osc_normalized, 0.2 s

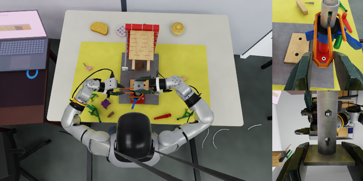R 257 -12 247, 0 97 -26, -100 0 0, 44. L 267 59 148, 2 -87 -50, -100 -2 0, 28. Camera -5 0 1024, 30 -1 -96, 0 -100 1

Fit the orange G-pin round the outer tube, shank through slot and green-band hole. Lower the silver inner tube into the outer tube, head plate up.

[-0.005, -0.001, -0.025, 0.000, 0.000, 0.000, 1.00, 0.000, 0.000, 0.000, 0.000, 0.000, 0.000, 1.00]
